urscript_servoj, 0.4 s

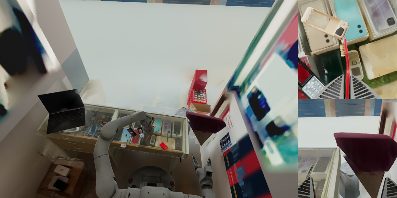R joints -143 3 30 -163 26 -23 5, 344 -367 167, 93 -11 -36, -12 -99 0, 119. L joints -28 26 110 -79 -145 52 45, 575 49 72, 21 -9 -97, -39 -92 0, 8. Camera -76 35 1283, 67 3 -74, 7 -100 2
servoj([-2.4942, 0.0520, 0.5283, -2.8437, 0.4572, -0.4060, 0.0860]) # right
rq_move(2) # right
servoj([-0.4802, 0.4619, 1.9172, -1.3736, -2.5356, 0.9002, 0.7774]) # left
rq_move(238) # left

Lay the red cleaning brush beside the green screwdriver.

servoj([-0.4221, 0.2137, 1.9057, -1.1631, -2.8031, 0.6681, 1.0176]) # left
rq_move(255) # left
